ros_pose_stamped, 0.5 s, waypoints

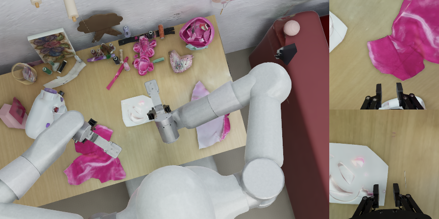R 331 -30 44, 40 3 -92, 7 -100 -1, 23. L 313 228 125, 0 0 -100, -66 75 0, 24. Camera 149 -8 1484, 12 -3 -99, -30 -95 0
right_pose: {position: {x: 0.3311, y: -0.0298, z: 0.0442}, orientation: {x: -0.978, y: -0.036, z: -0.205, w: 0.010}}
right_gripper: {position: 0.0228}
left_pose: {position: {x: 0.3134, y: 0.2278, z: 0.1251}, orientation: {x: -0.351, y: 0.936, z: -0.001, w: 0.001}}
left_gripper: {position: 0.0243}

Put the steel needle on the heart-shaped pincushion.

right_pose: {position: {x: 0.3371, y: -0.0510, z: 0.0321}, orientation: {x: -0.978, y: -0.044, z: -0.204, w: 0.008}}
right_gripper: {position: 0.0240}
left_pose: {position: {x: 0.3134, y: 0.2279, z: 0.1251}, orientation: {x: -0.351, y: 0.936, z: 0.000, w: 0.001}}
left_gripper: {position: 0.0244}
